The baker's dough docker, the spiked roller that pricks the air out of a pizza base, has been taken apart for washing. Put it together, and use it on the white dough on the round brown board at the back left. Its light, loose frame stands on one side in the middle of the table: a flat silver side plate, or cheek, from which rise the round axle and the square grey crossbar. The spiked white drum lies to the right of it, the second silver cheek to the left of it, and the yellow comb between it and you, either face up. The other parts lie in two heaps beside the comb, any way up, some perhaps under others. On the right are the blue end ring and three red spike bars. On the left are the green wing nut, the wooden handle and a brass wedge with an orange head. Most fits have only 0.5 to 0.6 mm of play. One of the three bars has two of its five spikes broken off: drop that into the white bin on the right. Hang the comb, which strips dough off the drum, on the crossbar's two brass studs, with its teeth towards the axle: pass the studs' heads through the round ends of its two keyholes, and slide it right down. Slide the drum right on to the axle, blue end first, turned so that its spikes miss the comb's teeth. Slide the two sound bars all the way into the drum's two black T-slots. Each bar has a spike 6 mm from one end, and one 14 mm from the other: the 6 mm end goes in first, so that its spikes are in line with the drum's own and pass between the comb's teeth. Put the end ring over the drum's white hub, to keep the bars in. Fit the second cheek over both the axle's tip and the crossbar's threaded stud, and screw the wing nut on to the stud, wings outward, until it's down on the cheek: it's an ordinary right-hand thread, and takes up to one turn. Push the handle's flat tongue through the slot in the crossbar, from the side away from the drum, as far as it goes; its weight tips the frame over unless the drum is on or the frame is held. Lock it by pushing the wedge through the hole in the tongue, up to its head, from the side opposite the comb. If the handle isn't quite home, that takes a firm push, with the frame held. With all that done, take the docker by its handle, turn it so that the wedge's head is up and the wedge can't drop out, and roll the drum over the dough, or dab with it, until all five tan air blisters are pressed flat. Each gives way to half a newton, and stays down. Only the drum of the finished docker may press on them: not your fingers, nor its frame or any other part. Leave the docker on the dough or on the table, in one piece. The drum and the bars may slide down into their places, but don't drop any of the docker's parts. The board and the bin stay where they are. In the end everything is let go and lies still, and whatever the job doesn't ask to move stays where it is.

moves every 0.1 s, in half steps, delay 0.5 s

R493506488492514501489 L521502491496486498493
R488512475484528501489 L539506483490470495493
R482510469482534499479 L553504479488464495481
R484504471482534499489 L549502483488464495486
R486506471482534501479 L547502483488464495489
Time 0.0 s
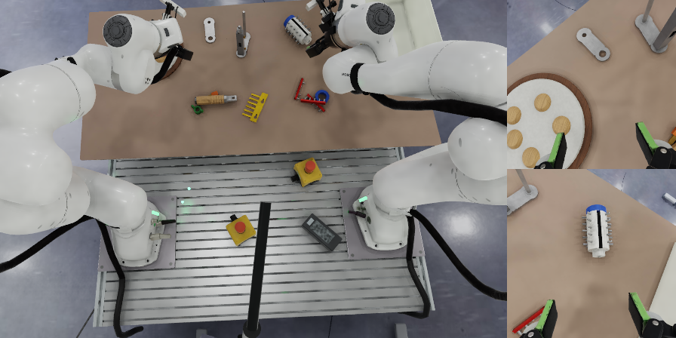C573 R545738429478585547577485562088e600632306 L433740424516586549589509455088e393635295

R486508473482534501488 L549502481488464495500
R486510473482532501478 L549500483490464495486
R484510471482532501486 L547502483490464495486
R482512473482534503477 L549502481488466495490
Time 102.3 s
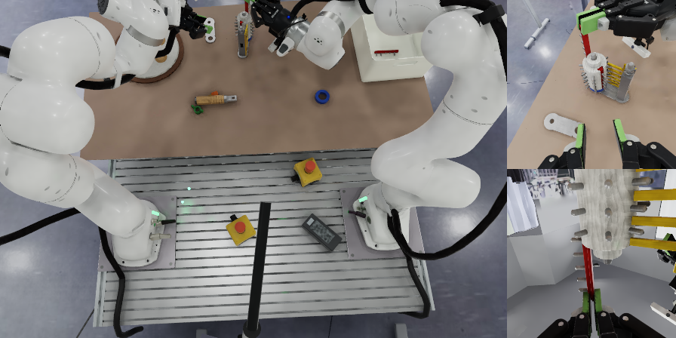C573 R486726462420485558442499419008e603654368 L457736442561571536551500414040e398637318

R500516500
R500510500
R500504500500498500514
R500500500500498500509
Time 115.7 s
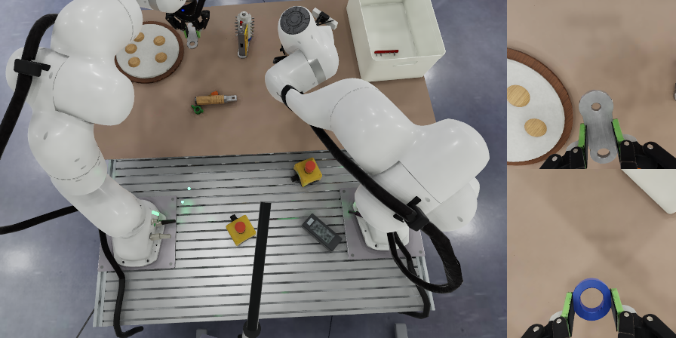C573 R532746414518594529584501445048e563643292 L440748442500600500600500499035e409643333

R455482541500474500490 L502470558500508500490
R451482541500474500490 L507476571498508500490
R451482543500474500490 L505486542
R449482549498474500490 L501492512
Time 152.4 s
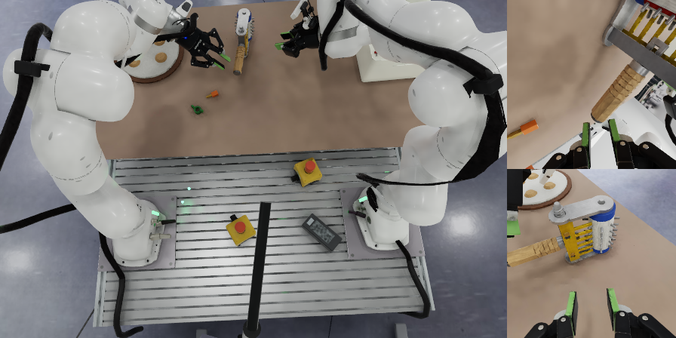C573 R514747436428562532542501591041e588635332 L471751416573562471565450557028e411645336

L492498493480492531500
L494498494482490531500
L494500494486488531500
L495498492488490531500
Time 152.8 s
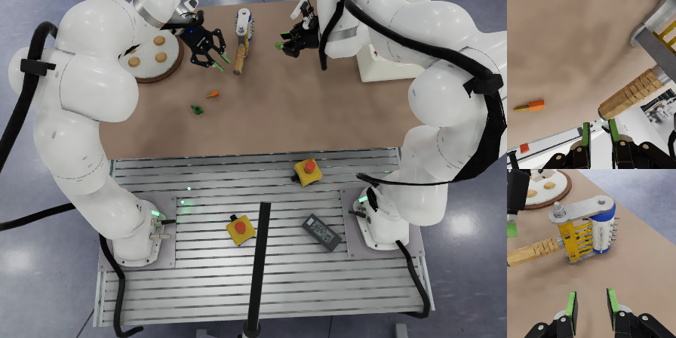C573 R514747436428562532542501591041e588635332 L470751414562569463569474567028e412645336

L495496492490488531500
L493496491490486533500
L495496492492484534500
L495496492494484534500
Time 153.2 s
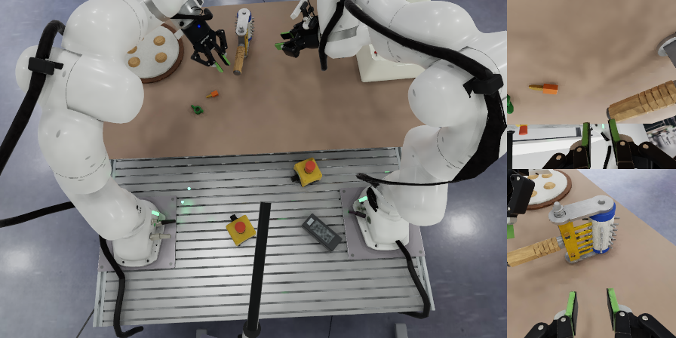C573 R514747436428562532542501591041e588635332 L469751412549576457567499574028e415646336

L494496494496484532500
L495498492498484532500
L495498492500482532500
L492498493502482532500
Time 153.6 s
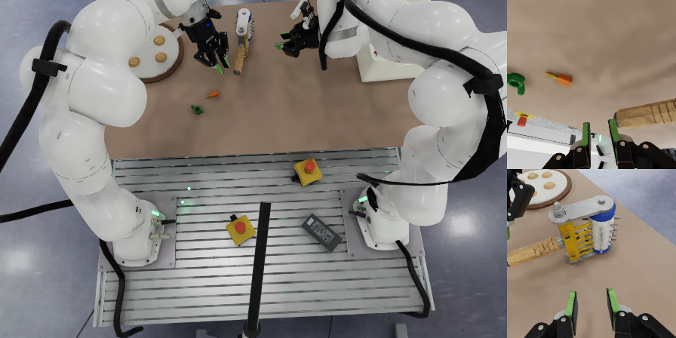C573 R514747436428562532542501591041e588635332 L469751410535582455557519580028e417646335

L494496494504482532500
L494498494504480532500
L496498494508480531500
L492500495508480529500
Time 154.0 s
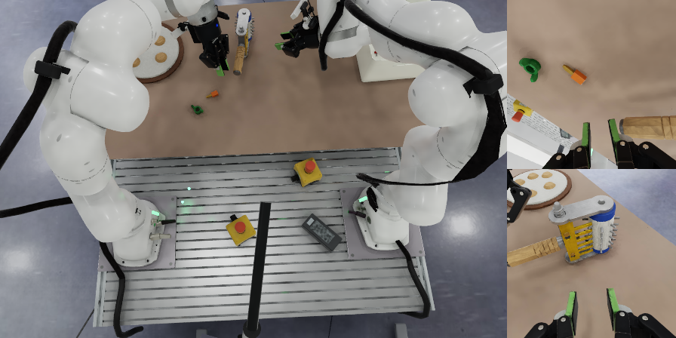C573 R514747436428562532542501591041e588635332 L469751408521587456541533585028e418646333

L492500495510478529500
L492500493512478529500
L494500494514480527500
L494500494514478525500
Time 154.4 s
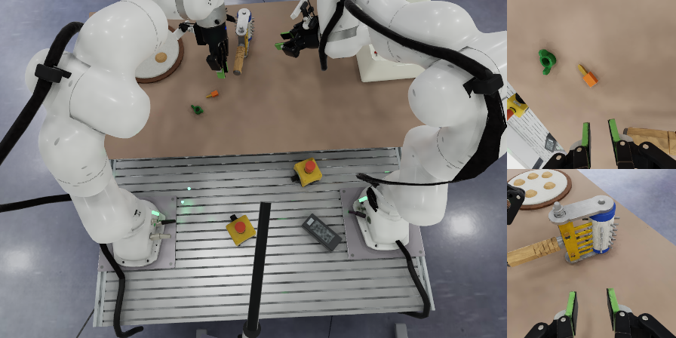C573 R514747436428562532542501591041e588635332 L468751406507591460521538590028e419645330

L492502495516478525500
L492502495517480523500
L494502494519478521500
L492502497521478519500
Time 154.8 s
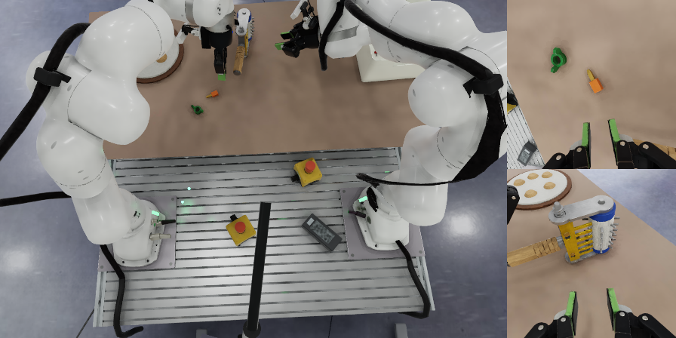C573 R514747436428562532542501591041e588635332 L468752404492594468496532595028e420644328

L492506495525478522500
L492508493525476522500
L490514497517484513500
L490516501508494505500
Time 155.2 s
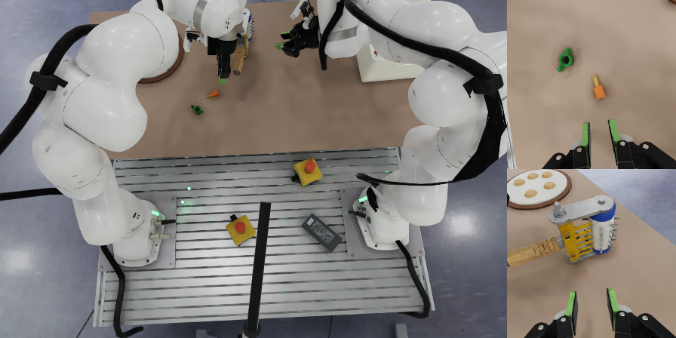C573 R514747436428562532542501591041e588635332 L467752403481595477477518595028e419643325

L490514503
L494512502
L496512502504498500500
L494514502
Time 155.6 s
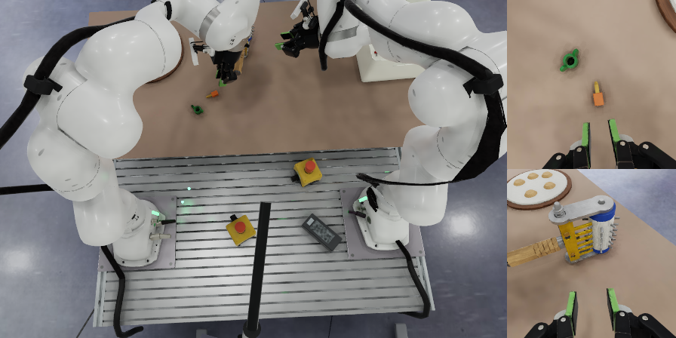C573 R514747436428562532542501591041e588635332 L466755401472595486464503593028e419642323

L494512502
L498504502
L500498504
L500498504
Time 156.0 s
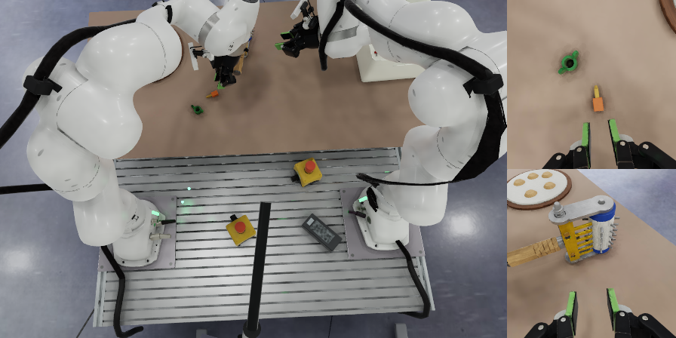C573 R514747436428562532542501591041e588635332 L464758401472595487462502593028e419642323

L500498504
L498498504
hold
hold
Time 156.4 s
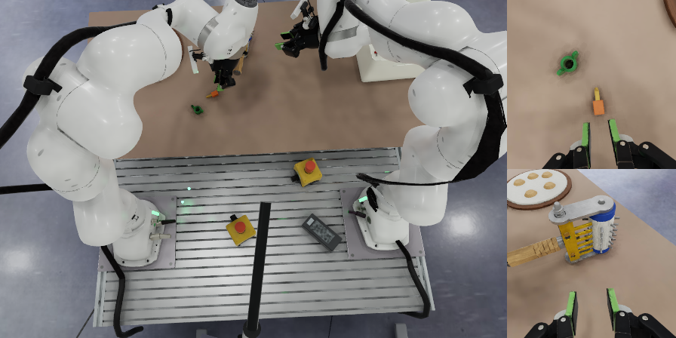C573 R514747436428562532542501591041e588635332 L464759401472595487462501593028e419642323

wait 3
L494516498500500502500
L488530493500502502500
L488538493
L494522498
L494514500
L496514500
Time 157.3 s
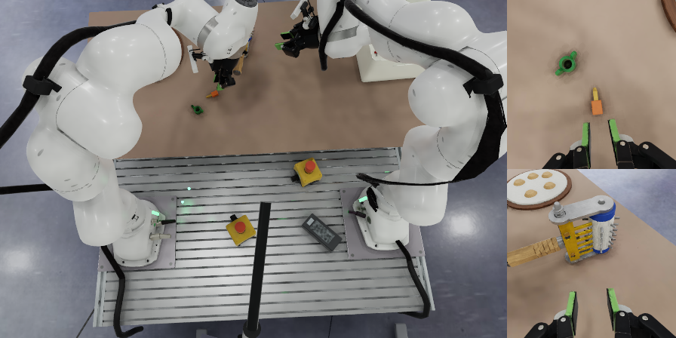C573 R514747436428562532542501591041e588635332 L463759401472595487462501592028e419642323

L494520500500502500500
L496518500
L496516498
L498510500
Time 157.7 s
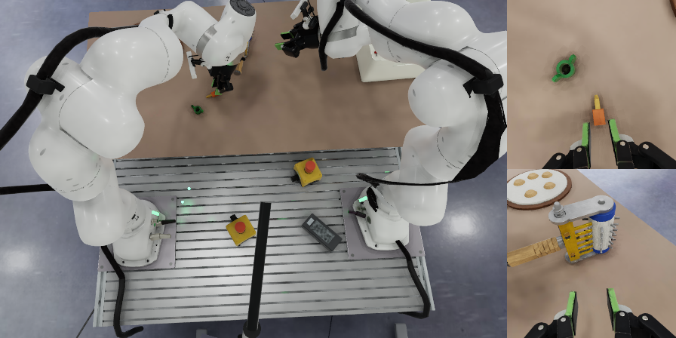C573 R514747436428562532542501591041e588635332 L462765400471595488463500593028e420642323

L498510500
L498510500
L498510500
L500506500
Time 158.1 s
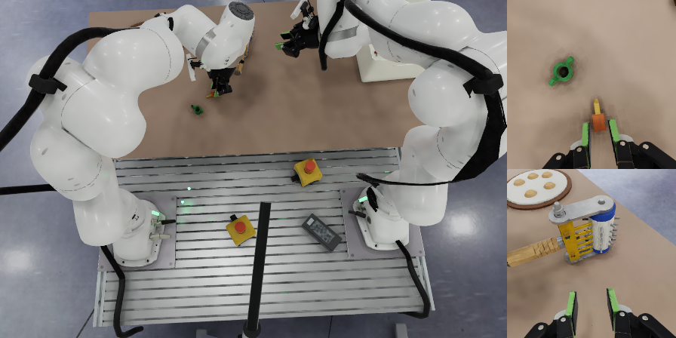C573 R514747436428562532542501591041e588635332 L461768399471595488463500593028e420643323

L502502500500500500472
L502502500500500500472
L502502500500500500476
L500502502500500500485
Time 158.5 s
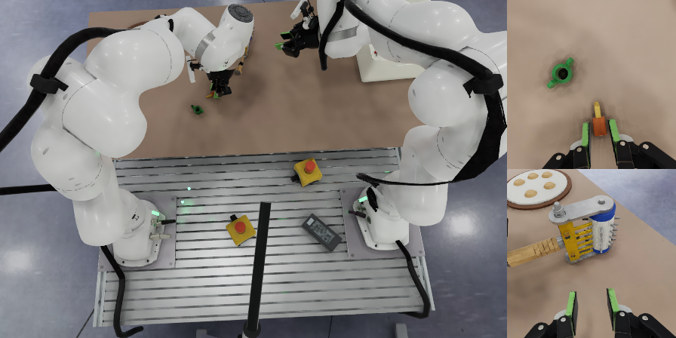C573 R514747436428562532542501591041e588635332 L460769399471595488463500593028e421643324

L500500502500500500485
L500500502500500500485
L500502500
hold
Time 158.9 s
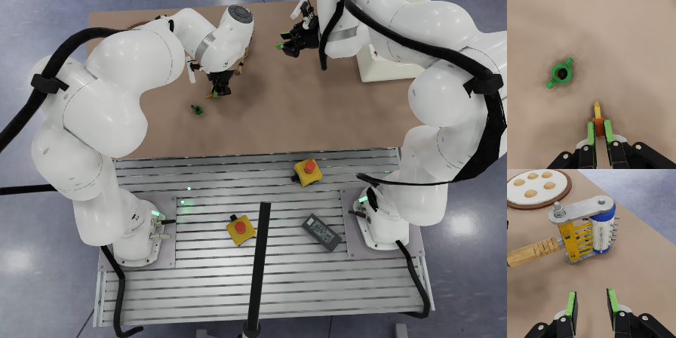C573 R514747436428562532542501591041e588635332 L460770399471595488463500593015e420643323

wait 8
L500470500
L500440500
L500424500
L496454498488542497490
L496492500476582492490
L500502500471594490490
L498494504471594488490
L500490502471594488490
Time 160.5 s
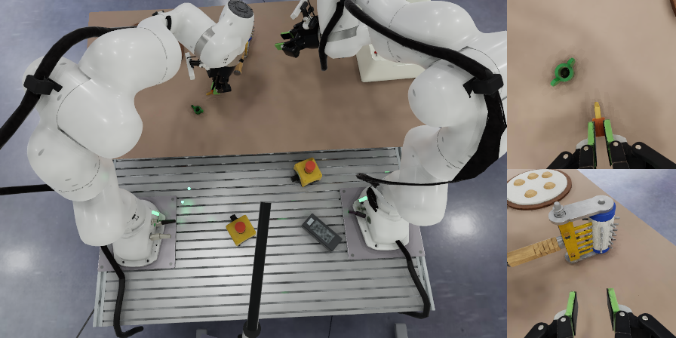C573 R514748436428562532542501591041e588635332 L461761399471595488464501593015e418642323

L498492500471594488490
L498492500471594488490
L496492502471594488490
L498492502471594488490
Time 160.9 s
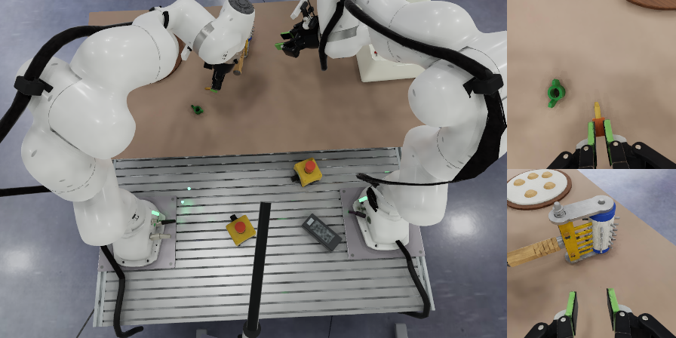C573 R514748436428562532542501591041e588635332 L460761399470595489529520593015e416641322

L498492502473594488490
R498486498484496499500 L498492500473594488490
R496472496470494496500 L498492500473594488490
R496458498462492494500 L496492500471594488490
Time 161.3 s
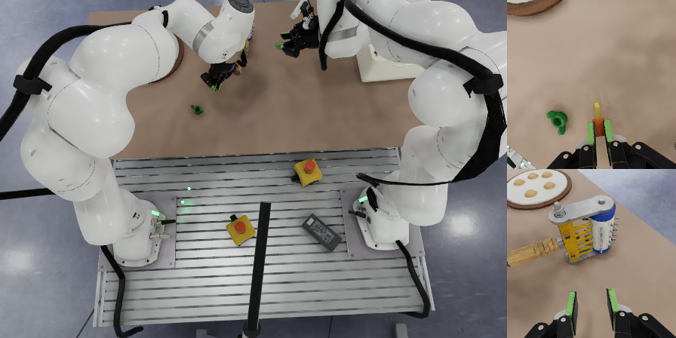C573 R514748436428562532542501591041e588635332 L460761399471595489584531545015e416641323

R498460494462494496500 L496492502471594488490
R499468492462496492500 L498492502473594488490
R498466496467496488500 L500490502473594488490
R494468496469498484500 L498490502473594488490
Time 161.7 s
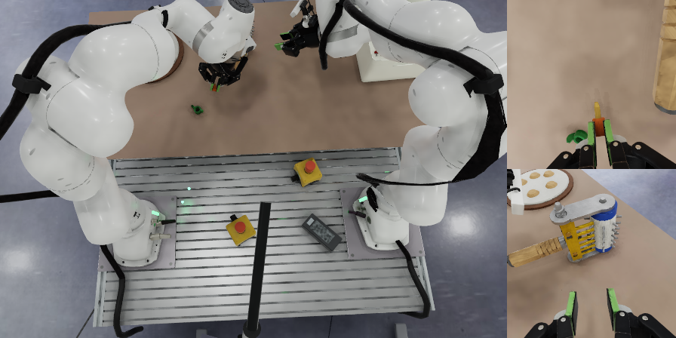C573 R513745435429566524540510591041e589635332 L460761400471595489593525472015e415641323

R494468494469502482500 L496492502471594490490
R494468494471504476500 L496492502473596490490
R493468491474504474500 L500492502473594488490
R490470493478506472500 L498490532487550479490
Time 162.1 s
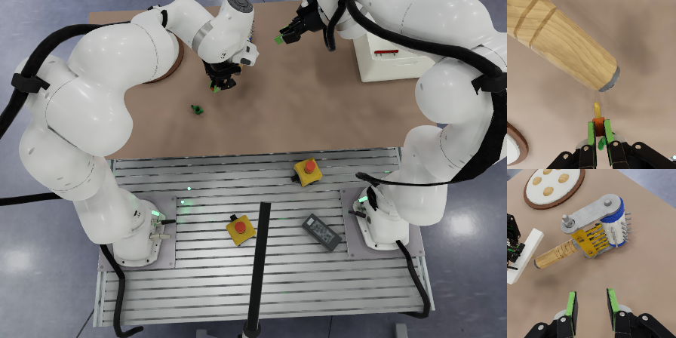C573 R512738434432573504538532587041e591635333 L461761400471595489551505414015e415641323

R491474491482508473500 L494486562498504472490
R494482496491506481500 L493486552501494478490
R492482493493506480500 L497488542501494480490
R495482492490510475500 L507490551504492474490
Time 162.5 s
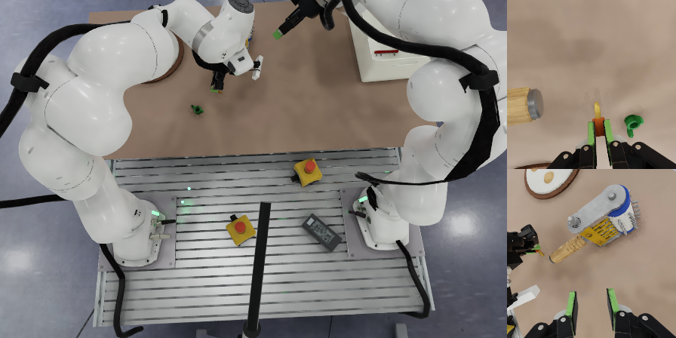C573 R511731432444582488546543578041e588635334 L461761400471595489481483403015e414641324

R490480493493506480500 L493490548501494478490
R490484497497508480500 L489490547499496480490
R497486492498512476500 L509488553502494476490
R491482491497508480500 L500490554501494480490
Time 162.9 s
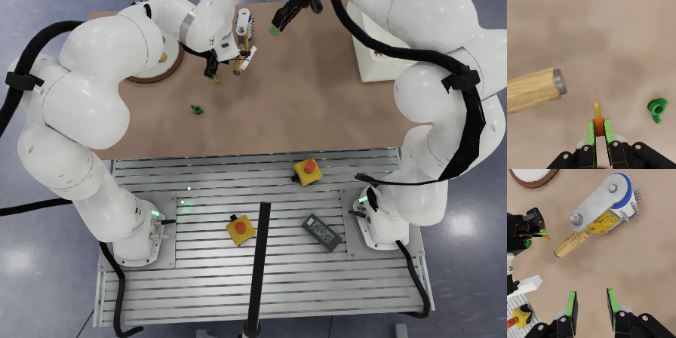C573 R510728430456588483557542571041e583637334 L461760409487598488478486404015e412641326

R486484493501510478500 L495492552501494478490
R494488494504516472500 L514486555502494472490
R489484489503510480500 L505488546501496478490
R487486491505510482500 L505492546499496480490
